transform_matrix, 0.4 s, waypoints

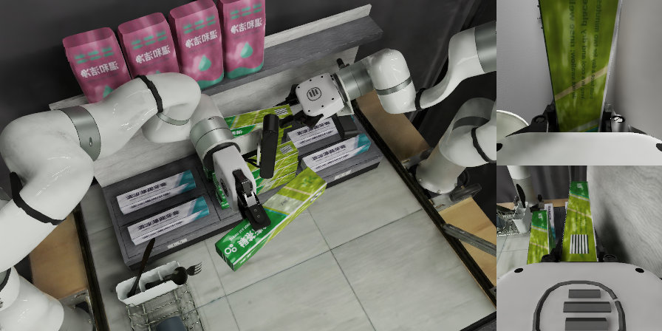R 217 -118 266, 13 91 -40, 99 -15 0, 36. L -86 81 415, -100 -4 0, 0 0 100, 39. Camera -322 210 1070, 47 -21 -86, -40 -92 1
right matrix: 0.060 0.989 0.132 0.217 0.394 -0.145 0.907 -0.118 0.917 -0.002 -0.399 0.266; gripper: 0.036
left matrix: 0.041 0.004 -0.999 -0.086 -0.999 0.001 -0.041 0.081 0.001 1.000 0.005 0.415; gripper: 0.039

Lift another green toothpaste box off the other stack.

right matrix: 0.057 0.990 0.131 0.204 0.395 -0.143 0.908 -0.124 0.917 0.000 -0.399 0.273; gripper: 0.026
left matrix: 0.041 0.004 -0.999 -0.086 -0.999 0.001 -0.041 0.081 0.001 1.000 0.004 0.415; gripper: 0.026
